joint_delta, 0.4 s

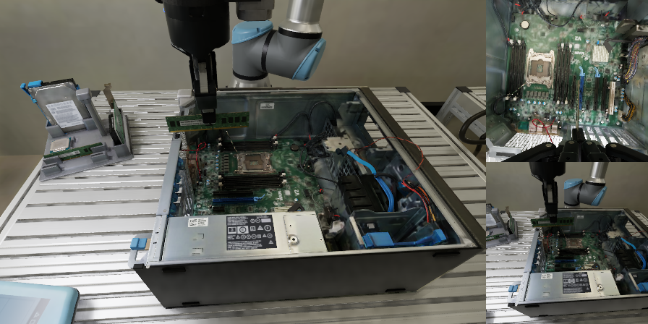R joints 57 -98 112 -104 -89 54, 429 -114 236, 0 0 -100, 100 5 0, 2. Camera 761 -85 469, -69 6 -72, 7 100 1

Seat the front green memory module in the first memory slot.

R590454545497499627498
